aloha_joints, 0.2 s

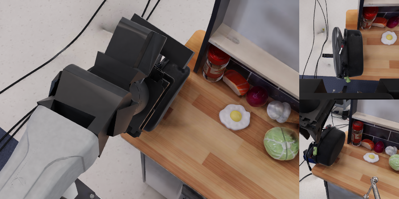R joints 11 60 50 -53 -1 8, 204 50 155, 44 10 -89, 8 -99 -8, 29. Camera 66 -108 785, 27 22 -94, 63 -77 0
[0.191, 1.042, 0.869, -0.927, -0.021, 0.138, 0.39]

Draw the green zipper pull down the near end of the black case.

[0.191, 1.060, 0.833, -0.924, -0.039, 0.146, 0.38]
